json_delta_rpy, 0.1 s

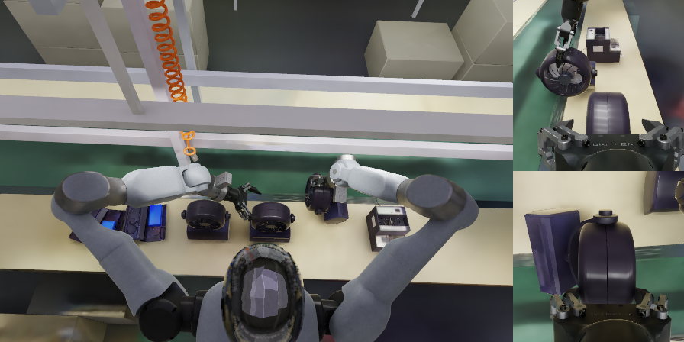R 536 -258 194, 33 8 -94, 1 100 9, 79. L 405 -8 258, 1 -76 -65, -100 -1 0, 101. Camera -86 19 1341, 51 0 -86, 3 -100 2

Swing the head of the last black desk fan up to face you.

{"right": {"position": {"x": 0.9, "y": 1.4, "z": 4.3}, "rotation": {"roll": 0.1, "pitch": -0.1, "yaw": 0.4}, "grip": 0.38}, "left": {"grip": 1.00}}
